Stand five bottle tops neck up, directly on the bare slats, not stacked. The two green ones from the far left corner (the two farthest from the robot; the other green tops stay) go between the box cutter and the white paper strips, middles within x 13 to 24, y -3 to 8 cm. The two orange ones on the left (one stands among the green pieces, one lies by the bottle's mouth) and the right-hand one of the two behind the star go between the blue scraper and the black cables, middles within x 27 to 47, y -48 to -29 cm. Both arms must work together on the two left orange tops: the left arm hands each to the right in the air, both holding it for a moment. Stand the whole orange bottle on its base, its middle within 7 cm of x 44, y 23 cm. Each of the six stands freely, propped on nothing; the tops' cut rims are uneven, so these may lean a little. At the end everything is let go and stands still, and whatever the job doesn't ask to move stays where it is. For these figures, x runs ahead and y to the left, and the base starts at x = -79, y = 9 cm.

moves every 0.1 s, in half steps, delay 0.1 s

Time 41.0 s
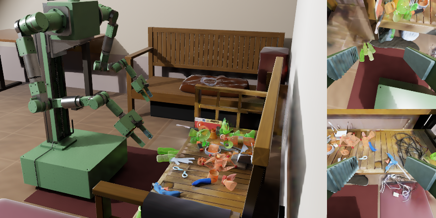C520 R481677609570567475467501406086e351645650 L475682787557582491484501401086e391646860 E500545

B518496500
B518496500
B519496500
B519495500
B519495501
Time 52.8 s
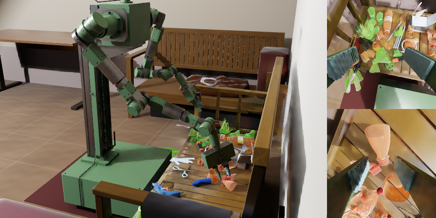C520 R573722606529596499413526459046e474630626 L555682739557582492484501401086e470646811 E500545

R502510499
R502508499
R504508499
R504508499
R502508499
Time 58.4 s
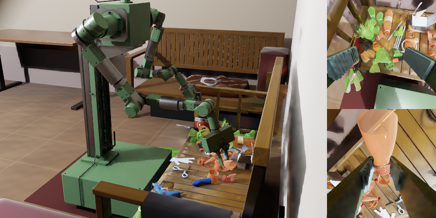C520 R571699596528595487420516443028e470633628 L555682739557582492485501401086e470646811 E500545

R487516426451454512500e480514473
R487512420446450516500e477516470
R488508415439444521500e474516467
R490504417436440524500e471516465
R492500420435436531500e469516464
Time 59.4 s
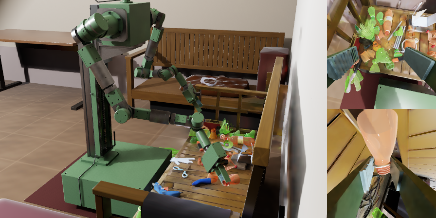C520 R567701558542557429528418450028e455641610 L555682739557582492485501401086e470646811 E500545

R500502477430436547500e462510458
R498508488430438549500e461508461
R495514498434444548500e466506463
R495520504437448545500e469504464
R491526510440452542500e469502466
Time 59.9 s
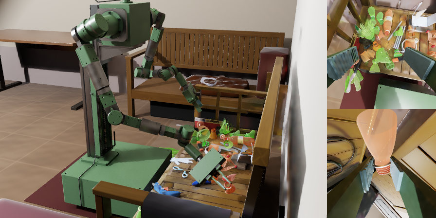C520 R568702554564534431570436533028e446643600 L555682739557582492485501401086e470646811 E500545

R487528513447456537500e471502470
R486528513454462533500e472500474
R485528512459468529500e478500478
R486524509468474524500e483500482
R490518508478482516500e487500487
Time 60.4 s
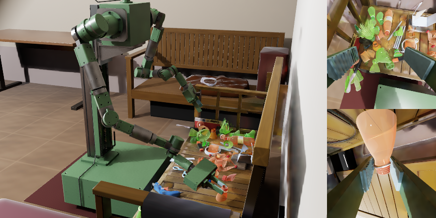C520 R565709558578528443562484577028e439643593 L555682739557582492485501401086e470646811 E500545

R493512504488490508500e493500492
R496504501495496504500e497500497
hold
hold
hold
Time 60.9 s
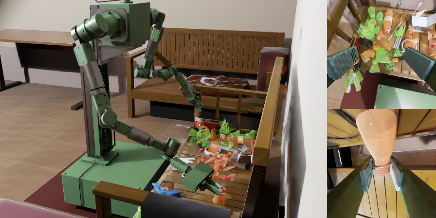C520 R563712559580528446557495582028e438643592 L555682739557582492485501401086e470646811 E500545

hold
R500512500501502497500
R500524500504502494500
R498528501502500495500
R499526504502500495500
R501514502
R503510501
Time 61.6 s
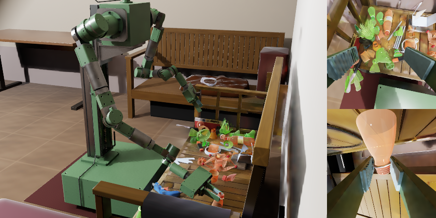C520 R562718558580526446558490581028e442643594 L555682739557582492484501401086e470646811 E500545

R500514500
R501508502
hold
R502500499500500500524
R500502500500500500524
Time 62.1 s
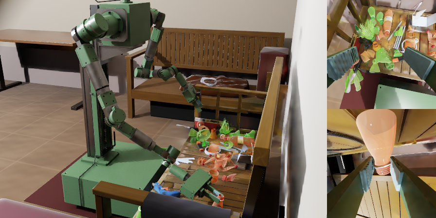C520 R562720558580526446558490581034e444642595 L555682739557582492484501401086e470646811 E500545

R500500500500500500511
hold
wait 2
R500472500
R500442500
R484426503501502497520
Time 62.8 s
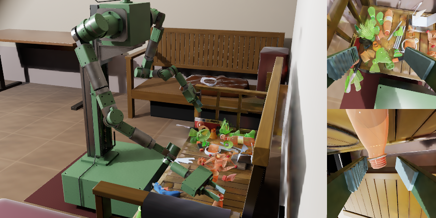C520 R563715560581526447557491582052e440643594 L555682739557582492485501401086e470646811 E500545

R472422512501502497520
R467424515500500500506
R467424514
R482460508
R494492500
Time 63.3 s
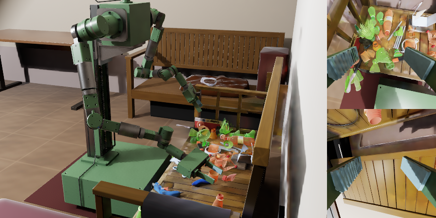C520 R558695563581525447557491582072e424643589 L555682739557582492485501401086e470646811 E500545

hold
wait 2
L513514502499496503500e506502492
L546552505498482505500e517506469
L577594514497466510500e527510444
L583612520493460515500e534508431
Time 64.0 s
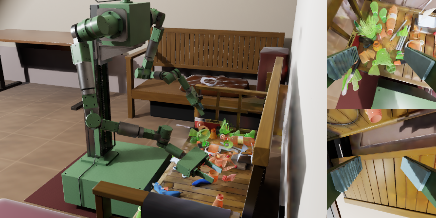C520 R557695563581525447557490582072e423643589 L561691740554584496494500400086e471646808 E500545

L568606525491460516500e531506436
L539566514491472511500e521502457
L516526503498490505500e510500480
L504504499
hold
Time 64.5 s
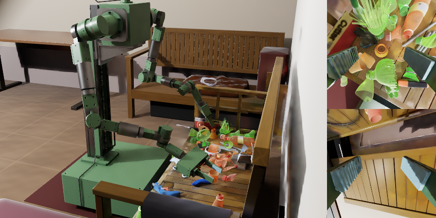C520 R557695563581525447557490582072e423643589 L573709744546589504519495402086e477648796 E500545

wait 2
L504512501499500503495
L509524501499500504495
L511526502499500504492
L511524501498500505492
L509520501499500504492
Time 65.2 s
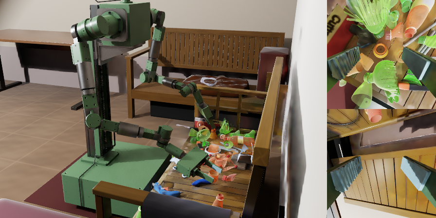C520 R557695563581525447557490582072e423643589 L574713743543590503519494402077e479648795 E500545

L509522501501500502492
L511524501500500500492
L513524500500500500492
L513524500500500500492
L513524502500500500492
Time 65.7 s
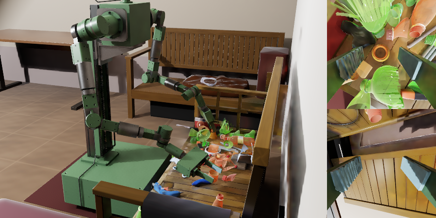C520 R557695563581525447557490582072e423643589 L577720744542591503519495402063e483648795 E500545

L511522502500500500492
L506512500500500500492
L502504499500500500492
L500502500500500500492
L500500500500500500492
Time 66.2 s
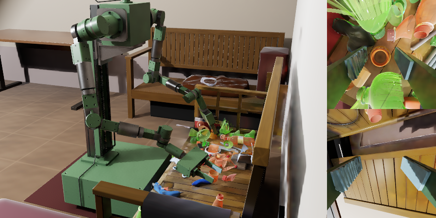C520 R557695563581525447557490582072e423643589 L579723744542591503519495402049e485648795 E500545

L500500500500500500492
L500500500500500500492
L500500500500500500492
L500500500500500500492
L500500500500500500492
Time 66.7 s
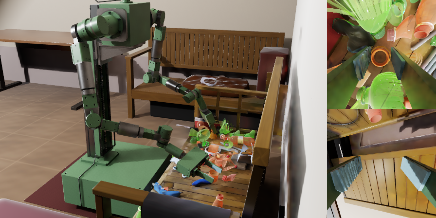C520 R557695563581525447557490582072e423643589 L579723744542591503519495402036e485648795 E500545

L500500500500500500492
L500500500500500500492
L500500500500500500492
L500500500500500500492
L500500500500500500495
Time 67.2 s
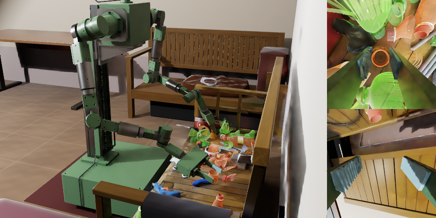C520 R557695563581525447557490582072e423643589 L579723744542591503519495402030e484648795 E500545

L500500500500500500506
L491462499
L483422500
L482418498
L483428500
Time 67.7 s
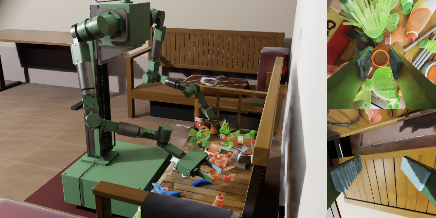C520 R557695563581525447557490582072e423643589 L578712744543590503519494402030e483648795 E500545

L483428500
L485428499
L491460499
L499490498
hold
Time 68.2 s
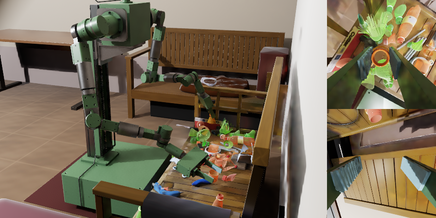C520 R557695563581525447557490582072e423643589 L575697744543590503519494402030e482648794 E500545

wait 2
L509490470493512498500e511500501
L526460385480540490500e539500503
L532416299465572478500e570496506
L514378256456590471500e587492508
L481360265457588468500e592488509
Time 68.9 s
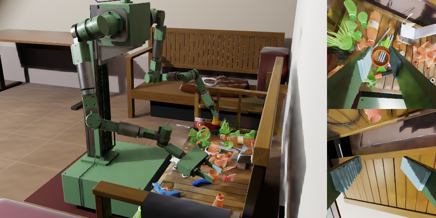C520 R557695563581525447557490582072e423643589 L578686713546583469479476405030e490647795 E500545

L457374318465570472500e578486507
L464418394477542482500e548490505
L485468461491516492500e520496502
L500494494
hold
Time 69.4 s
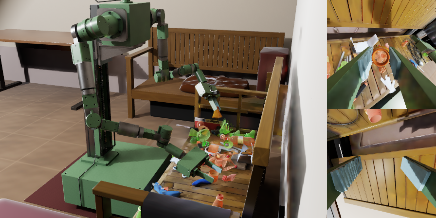C520 R557695563581525447557490582072e423643589 L572663680537564433436465432030e505645796 E500545

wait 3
R500500500504502499500e501502504
R501500504510508499500e506504511
R506500511518514498500e513506521
R509500520530520494500e521508531
R510504528538526493500e526508540
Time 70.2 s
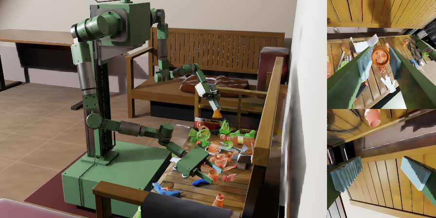C520 R557696564576530443563482575072e424644592 L572663680537564433436465431030e505645796 E500545

R510510541545528495500e531508547
R510514560554530496500e534508556
R510516579560530496500e536506562
R512516602565530499500e539504565
R513514624571526503500e541500570
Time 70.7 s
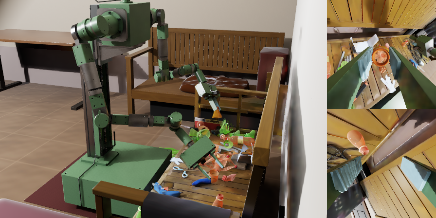C520 R559699579561556445579452538072e432646605 L572663680537564433436465431030e505645796 E500545

R518502646573520504500e539496571
R518488665575518504500e540494573
R520472675575512504500e537490572
R520454681575506504500e535486572
R519434679573500503500e533484567
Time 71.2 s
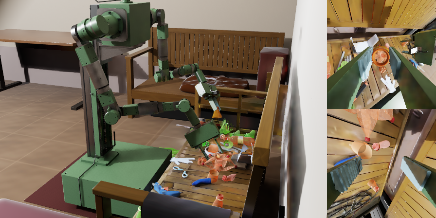C520 R563697621551585486584447487072e443644624 L572663680537564433436465431030e505645796 E500545

R515418668568496502500e530482564
R512408652561494500500e526482559
R508402635554492498500e524482551
R504408611546492497500e519484542
R502420586539492497500e514486535
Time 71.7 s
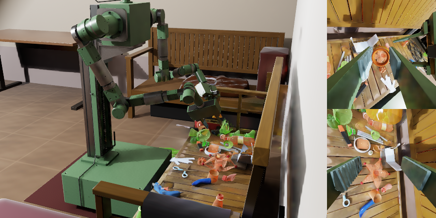C520 R566674662549579537586463465072e450640639 L572663680537564433436465431030e505645796 E500545

R500440557527494497500e511488526
R501462534516496499500e508494516
R500486513506498500500e504498505
hold
hold
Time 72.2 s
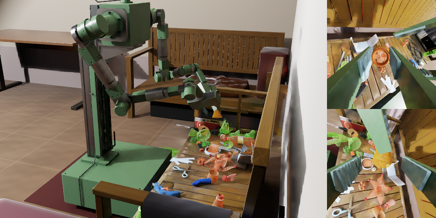C520 R566663673549570552587468462072e452638644 L572663680537564433436465431030e505645796 E500545

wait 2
R494510502501498496500
R491520503500498494500
R489522504498498494500
R489520504498496494500e477516470
R489520504501496496500e481516462
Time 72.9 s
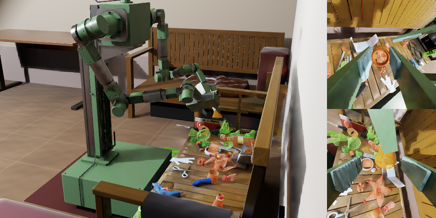C520 R565665674551568553586464464072e448639644 L572663680537564433436465431030e505645796 E500545

R489520499499496496500
R491516503499498496500
R498512505
R504510507e501504485
R506508506e504504482
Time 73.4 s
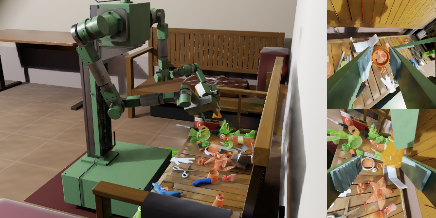C520 R563670675551567554586461466072e445642640 L572663680537564433436465431030e505645796 E500545

R508508504
R506506504
R504506505
R504506505
R506506504
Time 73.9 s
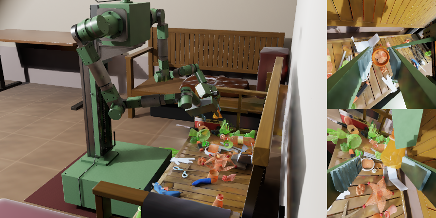C520 R564672676552567553586461466072e445642637 L572664681537565434436466431030e505645797 E500545

R506506504e505502484
R504506505e504504482
R503506503
R504508505
R506506504
